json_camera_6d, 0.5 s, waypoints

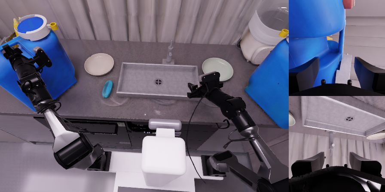R 237 -57 757, -31 -43 85, -93 30 -19, 55. L -504 -156 658, -64 -53 56, -14 -63 -76, 62. Camera 857, -1 -52 -85
{"right": {"position": [0.237, -0.057, 0.757], "rotation": [0.179, 0.852, 0.492, -0.934, 0.304, -0.188], "gripper": 0.055}, "left": {"position": [-0.504, -0.156, 0.658], "rotation": [-0.759, 0.563, -0.327, -0.138, -0.630, -0.764], "gripper": 0.062}}

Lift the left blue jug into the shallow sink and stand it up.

{"right": {"position": [0.237, -0.056, 0.757], "rotation": [0.179, 0.852, 0.492, -0.934, 0.304, -0.188], "gripper": 0.054}, "left": {"position": [-0.568, -0.212, 0.713], "rotation": [-0.753, 0.565, -0.338, -0.129, -0.630, -0.765], "gripper": 0.062}}
